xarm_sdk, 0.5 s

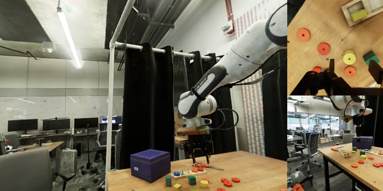R 512 -32 132, -6 -8 -100, 84 54 -9, 58. Camera -44 499 369, 91 -40 14, -40 -92 -5
arm.set_servo_cartesian([511.6, -32.1, 131.6, -174.7, 2.0, 122.9])
arm.set_gripper_position(590)

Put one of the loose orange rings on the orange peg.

arm.set_servo_cartesian([564.5, -84.7, 99.5, -177.0, 1.7, 105.7])
